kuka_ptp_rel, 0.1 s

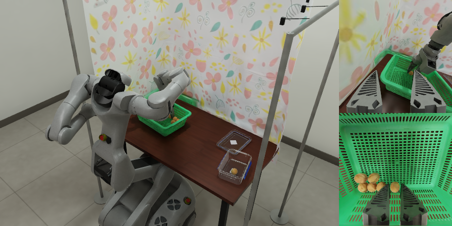R joints 29 9 -125 -67 4 7 59, 533 115 24, 24 -3 -97, 13 99 0, 39. L joints 142 -18 -8 -166 -16 30 -10, 351 260 149, 92 1 -38, 14 -94 30, 119. Camera -803 -996 1237, 63 53 -56, 64 -77 0

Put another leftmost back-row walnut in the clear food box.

R: PTP_REL {A1 -0.01, A2 0.00, A3 0.06, A4 0.00, A5 -0.01, A6 0.00, A7 0.10}
R: GRIP(0.0)
L: GRIP(119.1)
